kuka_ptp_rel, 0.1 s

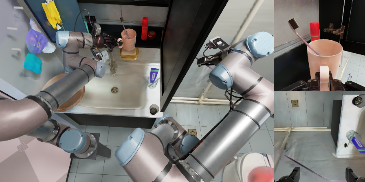R joints 45 -126 110 -93 -70 -40, 375 -367 419, 45 2 -89, 2 100 3, 88. L joints 72 -93 119 -173 -127 202, 527 105 393, 45 -77 -45, -86 -51 0, 18. Camera -97 -14 994, 46 0 -89, 5 -100 2

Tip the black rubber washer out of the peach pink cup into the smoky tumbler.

L: PTP_REL {A1 -0.70, A2 -0.08, A3 2.78, A4 -2.09, A5 -1.00, A6 0.89}
L: GRIP(0.5)
